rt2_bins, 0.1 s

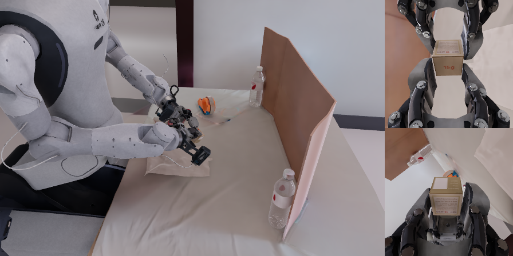R 400 122 149, 44 75 -49, -59 -16 -79, 45. L 380 150 159, 72 -56 -42, -59 -17 -79, 40. Camera 507 -775 827, -11 81 -57, 99 14 0

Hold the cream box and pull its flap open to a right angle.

0 128 128 128 128 128 128 174 127 129 128 128 128 128 176
